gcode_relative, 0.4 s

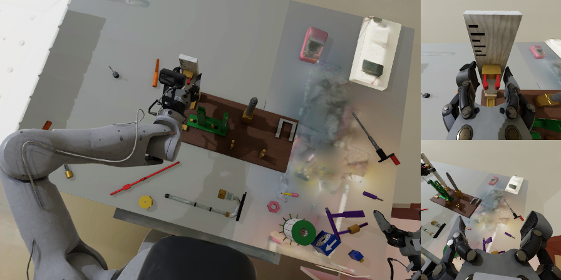R 353 -448 320, 89 37 -26, 38 -92 2, 121. L 599 167 217, 99 -4 -17, -4 -100 1, 54. Camera 242 4 1031, 21 6 -98, 26 -97 0

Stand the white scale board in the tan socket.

T2 G91 G1 X-0.1 Y0.5 Z-7.4 A-0.1 B0.0 C0.1 S13.7
